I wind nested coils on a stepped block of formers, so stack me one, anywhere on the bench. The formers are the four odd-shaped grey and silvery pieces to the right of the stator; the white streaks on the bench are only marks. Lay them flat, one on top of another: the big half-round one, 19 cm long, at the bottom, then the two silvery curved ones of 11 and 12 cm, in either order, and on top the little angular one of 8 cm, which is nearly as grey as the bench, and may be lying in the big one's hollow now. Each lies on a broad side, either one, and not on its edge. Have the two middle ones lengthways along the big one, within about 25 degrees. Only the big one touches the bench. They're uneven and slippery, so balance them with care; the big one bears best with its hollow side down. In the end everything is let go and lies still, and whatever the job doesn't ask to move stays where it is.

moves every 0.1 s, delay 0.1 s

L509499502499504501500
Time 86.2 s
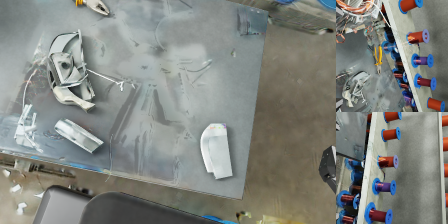C575 R605659274504526596600501496107e565685162 L419630307553560560575501434107e373633214

L519498503497507502500
L535499506492519505500e490463530
L545499508489530509500e490452548
L546508507487537514494
L544511506487541516494
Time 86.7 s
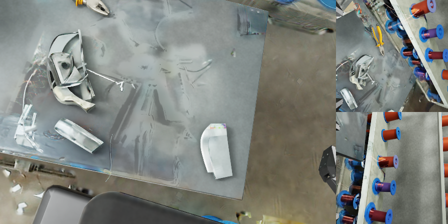C575 R605659274504526596600501496107e565685162 L434628309562571534549498413106e371621229

L540517505489543518493
L538521505492544519500
L535528504495543520494
L534531504497544519495
L533538504500544519494
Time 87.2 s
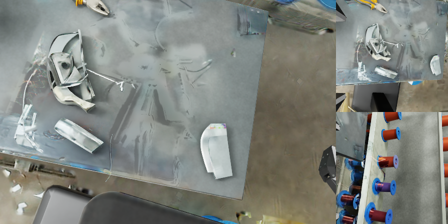C575 R605659274504526596600501496107e565685162 L452637312536591482474491404097e379612264

L532544505504543519500
L528549505507540517495
L526553506508537514500
L522561503506531511500
L519566501505525508500e524505520
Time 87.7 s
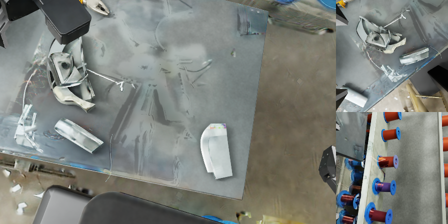C575 R605659274504526596600501496107e565685162 L466662316491598483419483443090e395613284

L514564499503517505500e520504515
L509558500502511505500
L506548500501506503500
L504542498500504502500
L502527499
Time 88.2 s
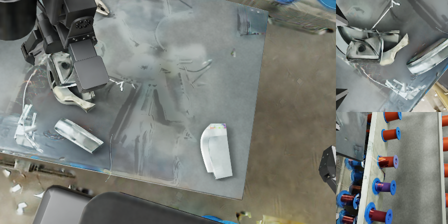C575 R605659274504526596600501496107e565685162 L473691317481598493409480463089e404617292

L501517497e506499504
L500508499e504496502
L499501501
L500499502
hold
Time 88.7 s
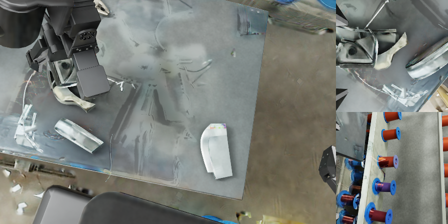C575 R605659274504526596600501496107e565685162 L473697316480598493409479464089e406618293

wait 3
L500507499
L501513498499500499500
L500521496498500499489
L500526496498500500489
L499521495499500501485
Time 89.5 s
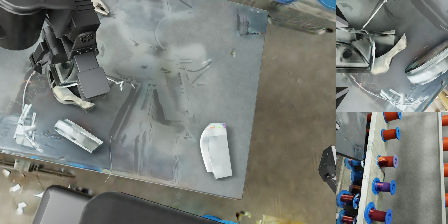C575 R605659274504526596600501496107e565685162 L474703316482598492409481464083e407620293

L499513496499500501491
L500506498500500500460
L500503499500500500460
L500501498500500500469
L500501498500500500483
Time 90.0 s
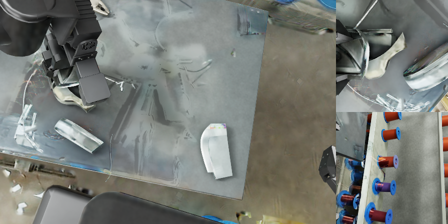C575 R605659274504526596600501496107e565685162 L474707315482598492409480464047e408622294

L499501498499500500483
L499501499499500500483
hold
hold
hold
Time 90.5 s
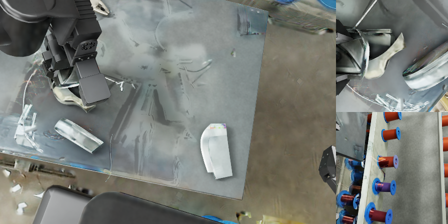C575 R605659274504526596600501496107e565685162 L474707315482598492409480464047e408622294

hold
L500495499
L500489499
L514480500502501498490
L528474500503502496490
L548483497503505493490
L561494496504506492490
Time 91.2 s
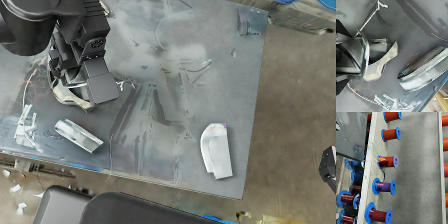C575 R605659274504526596600501496107e565685162 L478701314483598492408482464047e409620295

L562510493503506493490
L559521492503506493490
L543528494502504495490
L530530495501503496490
L514524497
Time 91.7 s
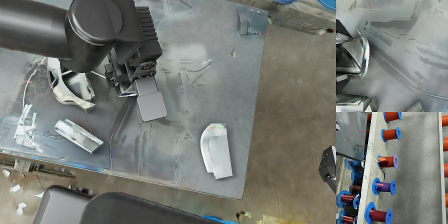C575 R605659274504526596600501496107e565685162 L508709312497600499404497472047e428625301

L505516497
L502506500e505499501
Le503496501
L502497503
L502498502
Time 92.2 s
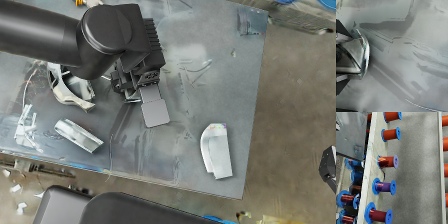C575 R605659274504526596600501496107e565685162 L510715310497600499404497473047e432628302

L501498502
L501498501
hold
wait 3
L501502500
L501503501
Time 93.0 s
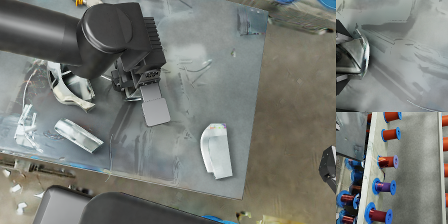C575 R605659274504526596600501496107e565685162 L510714311498600500404498473047e432628302

L500505501
L499506501
L499505500
L499504500
L499505500
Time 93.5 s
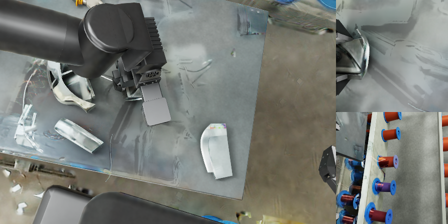C575 R605659274504526596600501496107e565685162 L510716312498600500404498473047e432628302

L499504500
L499503500
L499503500500500500526
L499502500500500500526
L499502499499500501520
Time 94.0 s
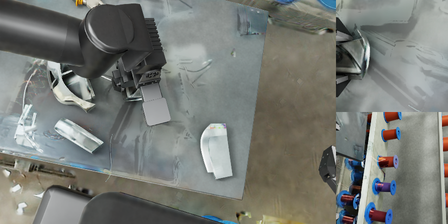C575 R605659274504526596600501496107e565685162 L511716312498600500404498473059e433629302

L499502499499500501505
hold
hold
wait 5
L500494500
L500489500
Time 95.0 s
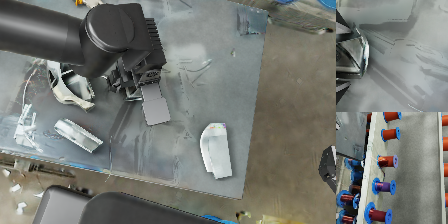C575 R605659274504526596600501496107e565685162 L510717312497600499404497473071e433629302

L497474499499498499500
L493462496498495498500
L482458489493486495500
L472459480488479493500
L460468475486474490500
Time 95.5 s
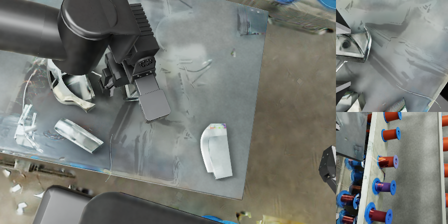C575 R605659274504526596600501496107e565685162 L505702306502599488408497460071e422624299

L455476470485471487500
L451489468486471487500
L452497468488473487500
L459506473491479489500
L467512479494485492500
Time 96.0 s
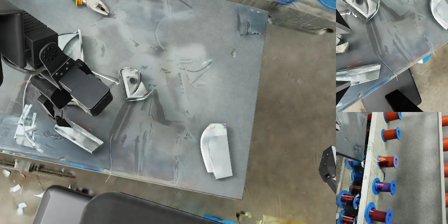C575 R605659274504526596600501496107e565685162 L483695290534590473437500422071e389623278

L479513486496491496500
L488510492498496499500
L496504496
L498501498
hold
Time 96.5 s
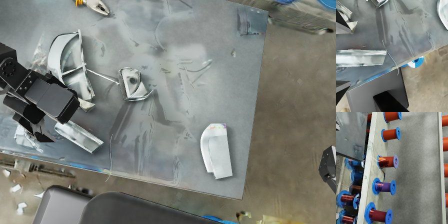C575 R605659274504526596600501496107e565685162 L476699285542586473446500416071e380623266

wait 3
L504506498
L508512495
L512521491500500500495
L515527489500500500495
L512523489499501501485
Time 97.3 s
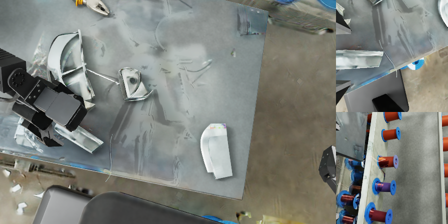C575 R605659274504526596600501496107e565685162 L480705283543587475447502415069e382625268

L508516492498501501488
L504507497499500500460
L501503499500499500460
L500501500500500501469
L500500500500500501483
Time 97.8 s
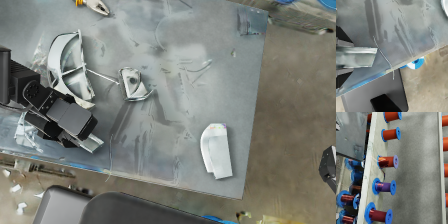C575 R605659274504526596600501496107e565685162 L483710281543586473446501416031e385627272

L500500500500500500483
L499500500500500500483
hold
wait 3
L497494502502499499490
L495488502504498498490
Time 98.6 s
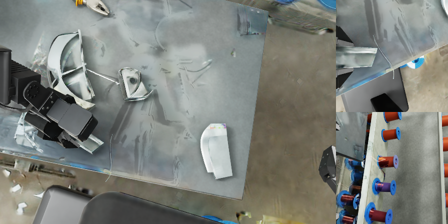C575 R605659274504526596600501496107e565685162 L482710280543587474446501416031e384627270

L486480505513496492490
L476475508521494487490
L463484507525491486490
L458494507529490485490
L454505503529489486490
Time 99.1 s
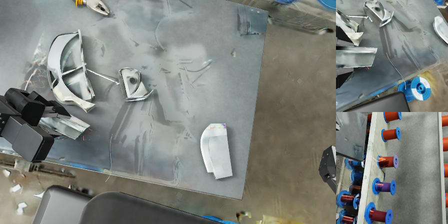C575 R605659274504526596600501496107e565685162 L472700286561579510458543420031e372618247

L453512503528489487490
L460521501523491490490
L468527500518492493490
L483524498510496496490
L493519496503499499490
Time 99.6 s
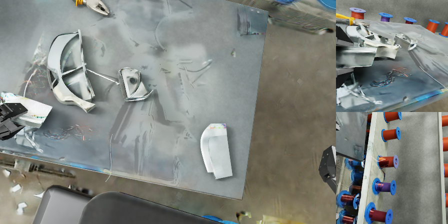C575 R605659274504526596600501496107e565685162 L453707290569550552482582445031e370612230

L499507496499500500514
L499499493496500501514
L500497495489499503525
L500499498483499506517
L502498502480495512523
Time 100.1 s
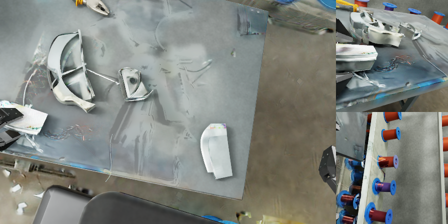C575 R605659274504526596600501496107e565685162 L451711287566559547480574435052e370613232

L502500505478492518516
L506503505478491522523
L509505507479492525516
L512504502479496526510
L512503501481498526500e532535592
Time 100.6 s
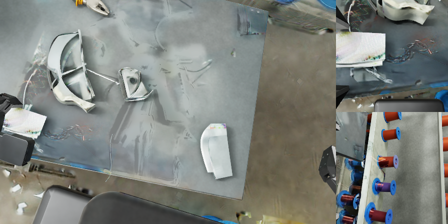C575 R605659274504526596600501496107e565685162 L448716288531592524474533409082e371616240

L513502502486500519500
L514502502490503511500
L506502502494501506500
L505500504
L502499502
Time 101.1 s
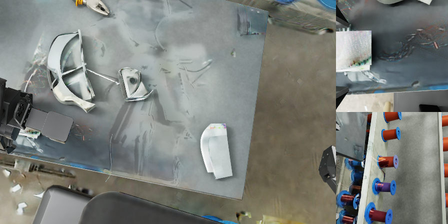C575 R605659274504526596600501496107e565685162 L450718287500600499470499404085e383628270

L501499501
L501500501
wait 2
L501500501501500500460
L501500501501500500460
L501500499500501500462
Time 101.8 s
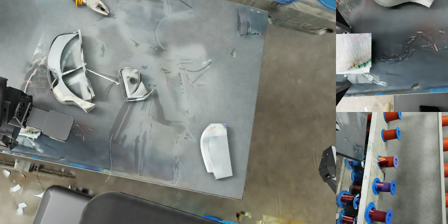C575 R605659274504526596600501496107e565685162 L451718288500600500471500404064e384628271

L500500499500501500481
L500500499500500500483
L500500499500500500483
L500500499500500500483
L501492500
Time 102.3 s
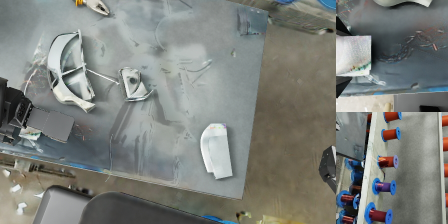C575 R605659274504526596600501496107e565685162 L451718288500600500470500405053e384628271

L501485501500501500490
L509468512501509499490
L516456518500516498490
L528458531501527497490
L537464542502536496490
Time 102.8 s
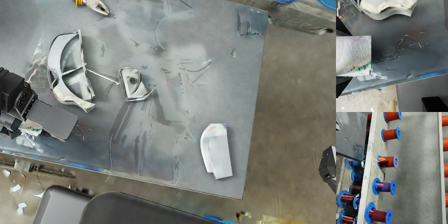C575 R605659274504526596600501496107e565685162 L454707289500600497457498410053e383624270

L541480548501541496490
L543491550500541497490
L526497533500525499490
L521506526501518499490
L524517525499524499490
